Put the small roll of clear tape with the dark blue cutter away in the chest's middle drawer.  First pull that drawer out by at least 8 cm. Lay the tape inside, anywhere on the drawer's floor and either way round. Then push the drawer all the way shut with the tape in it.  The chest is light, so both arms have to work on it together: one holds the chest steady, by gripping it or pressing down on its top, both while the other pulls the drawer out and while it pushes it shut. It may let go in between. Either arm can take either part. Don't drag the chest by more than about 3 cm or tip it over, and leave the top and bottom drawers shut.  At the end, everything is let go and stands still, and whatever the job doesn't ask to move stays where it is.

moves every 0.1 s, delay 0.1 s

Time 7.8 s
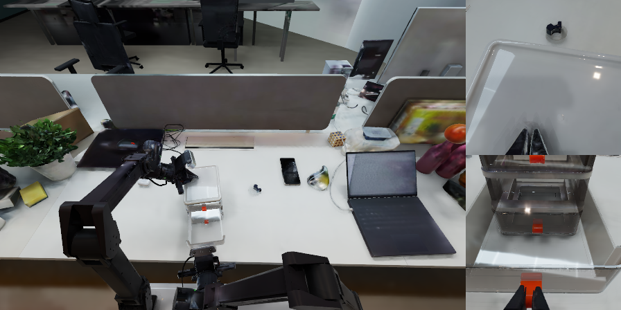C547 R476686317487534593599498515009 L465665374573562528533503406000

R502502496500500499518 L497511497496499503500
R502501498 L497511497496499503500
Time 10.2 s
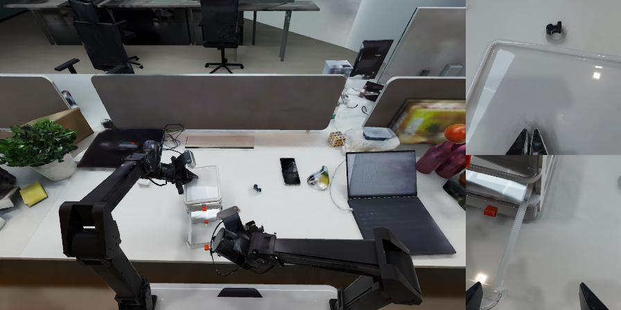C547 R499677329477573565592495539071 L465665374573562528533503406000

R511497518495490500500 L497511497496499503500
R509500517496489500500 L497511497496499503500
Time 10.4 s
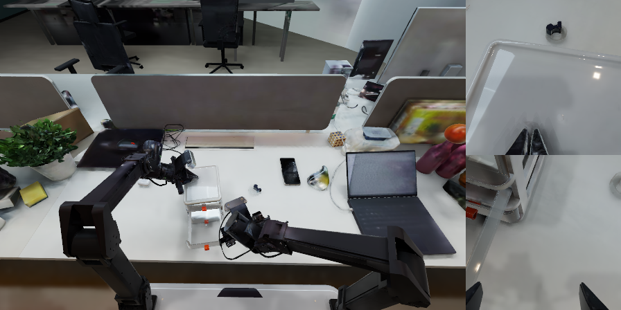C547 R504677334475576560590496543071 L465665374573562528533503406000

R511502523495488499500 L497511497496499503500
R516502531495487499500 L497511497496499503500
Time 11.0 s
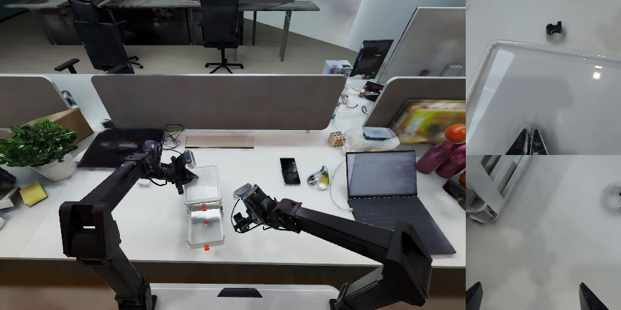C547 R512680347470582548582497557071 L465665374573562528533503406000

R504502523499490501500 L497511497496499503500
R502502521499490501500 L497511497496499503500
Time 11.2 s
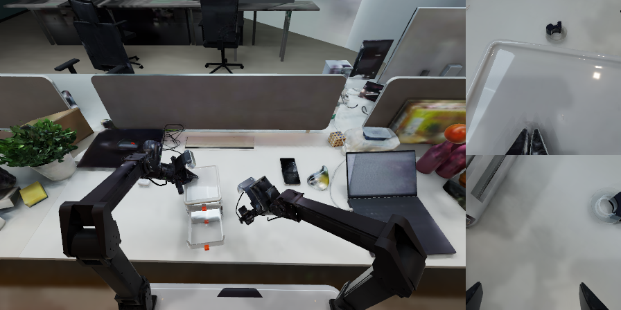C547 R515682353469584545579497561071 L465665374573562528533503406000

R504504527499489501500 L497511497496499503500
R509507534498489500500 L497511497496499503500
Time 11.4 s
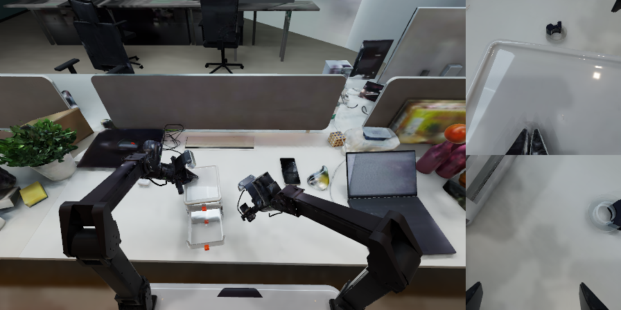C547 R516683357467584542576498565071 L465665374573562528533503406000

R504504523499490501500 L497511497496499503500
R503504522499490501500 L497511497496499503500
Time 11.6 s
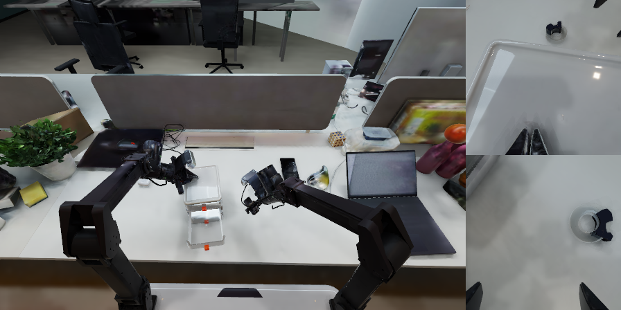C547 R519685364466585540574497567071 L465665374573562528533503406000

R503504524498489501500 L497511497496499503500
R507505526499490501500 L497511497496499503500
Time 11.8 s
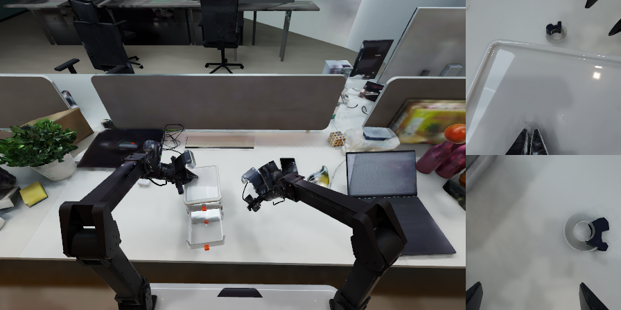C547 R520686368465586537570498571071 L465665374573562528533503406000

R505504520499491501500 L497511497496499503500
R500501512499493502500 L497511497496499503500
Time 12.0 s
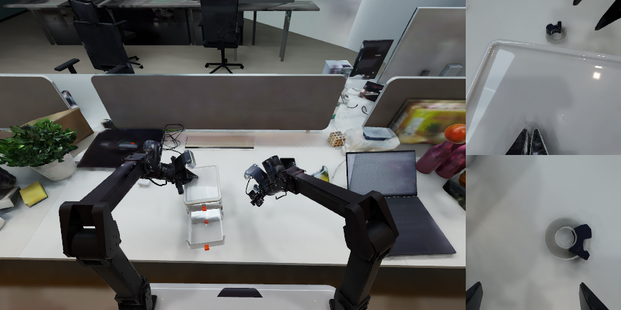C547 R523688373464587535568498574071 L465665374573562528533503406000

R499500511499494502500 L497511497496499503500
R499500510500494502500 L497511497496499503500
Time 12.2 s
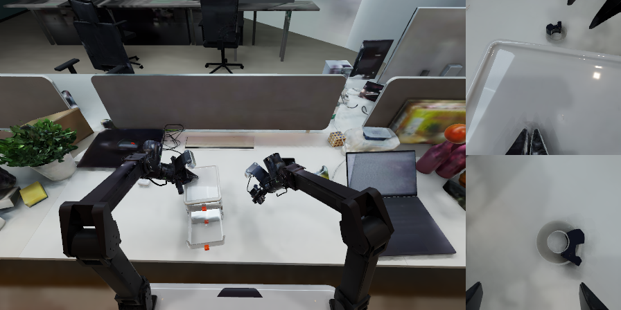C547 R524689375464587533565499576071 L465665374573562528533503406000

R499500510500494502500 L497511497496499503500
R499499508500495502500 L497511497496499503500
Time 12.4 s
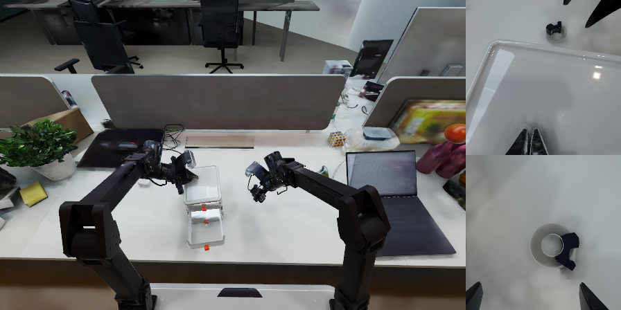C547 R524690377464588532564499577071 L465665374573562528533503406000

R498498507500496502500 L497511497496499503500
R498498507500496502500 L497511497496499503500
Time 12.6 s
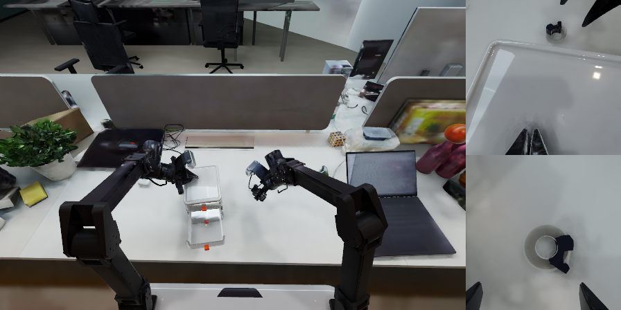C547 R525690379463588531562499578071 L465665374573562528533503406000

R498498507500496502500 L497511497496499503500
R499498506499496503500 L497511497496499503500
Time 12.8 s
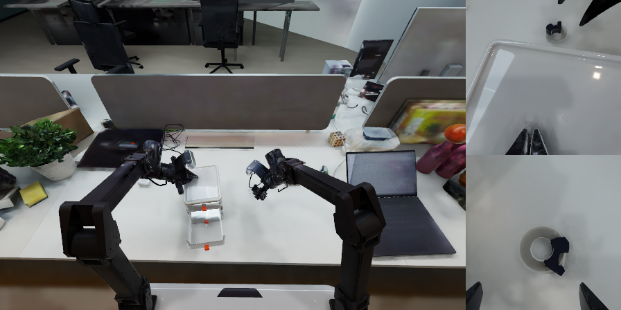C547 R525691380464588530562498579071 L465665374573562528533503406000

R498497504500496503500 L497511497496499503500
R496497501500497503500 L497511497496499503500
